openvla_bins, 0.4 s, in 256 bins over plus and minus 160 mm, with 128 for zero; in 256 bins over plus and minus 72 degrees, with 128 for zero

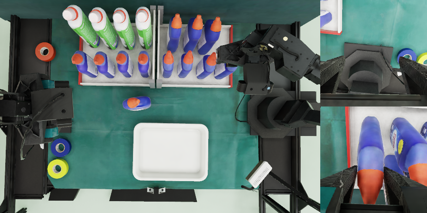R 237 -143 657, -1 3 100, -100 -3 -1, 31. L -259 8 525, 13 3 99, 9 100 -4, 67. Camera 854, 2 -3 -100

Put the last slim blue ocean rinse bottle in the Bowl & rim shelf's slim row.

130 128 142 127 128 128 0 128 128 128 128 128 128 255
